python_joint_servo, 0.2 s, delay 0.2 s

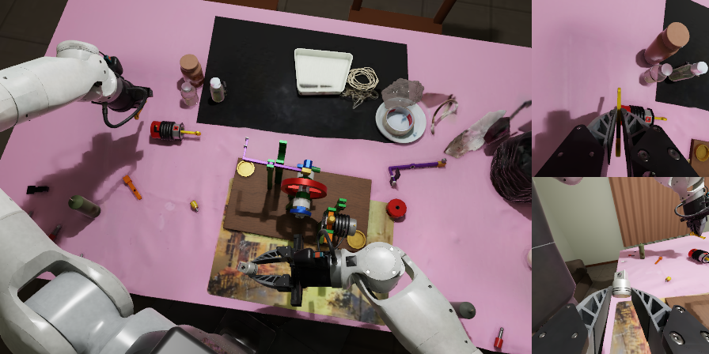R joints -28 -38 -5 -107 58 -1 55, 196 42 169, -50 83 -26, 86 44 -25, 27. L joints -58 -27 102 -83 -152 31 12, 389 536 122, 30 4 -95, 56 -82 14, 5. Camera 152 -5 960, 28 17 -95, 53 -85 0
right.servo_j([-0.493, -0.670, -0.091, -1.869, 1.004, -0.017, 0.968])
right.gripper.move(0.027)
left.servo_j([-1.013, -0.479, 1.772, -1.456, -2.646, 0.543, 0.217])
left.gripper.move(0.005)

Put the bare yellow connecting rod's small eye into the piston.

right.gripper.move(0.000)
left.servo_j([-0.987, -0.550, 1.737, -1.588, -2.511, 0.592, -0.041])
left.gripper.move(0.000)
